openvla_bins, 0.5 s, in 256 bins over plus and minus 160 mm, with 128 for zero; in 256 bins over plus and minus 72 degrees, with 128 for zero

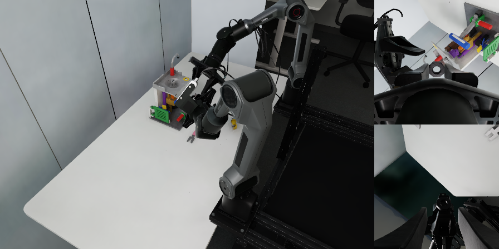R 42 -135 1028, -47 86 -17, 78 50 37, 44. L 27 -88 1005, -14 -45 88, -60 74 29, 25. Camera 851, 0 -73 -69

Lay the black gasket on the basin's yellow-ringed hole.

128 128 128 128 128 128 113 128 128 128 128 128 128 0
